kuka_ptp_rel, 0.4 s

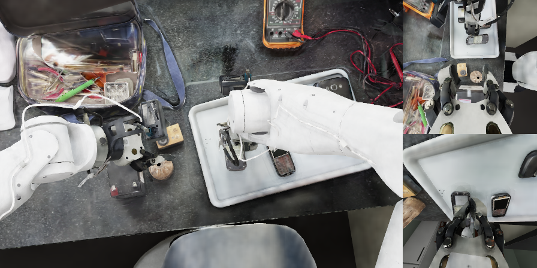R joints 43 -79 -56 -101 87 36 28, 373 -96 40, -2 4 -100, -2 -100 -4, 1. L joints -13 -27 14 -116 8 -30 -28, 364 71 163, 8 -76 -65, -99 -12 2, 52. Camera 192 17 1148, 18 -2 -98, -11 -99 0

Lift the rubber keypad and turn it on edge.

R: PTP_REL {A1 0.56, A2 1.07, A3 0.33, A4 -11.72, A5 -0.95, A6 -0.09, A7 -21.68}
R: GRIP(0.0)
L: GRIP(51.4)
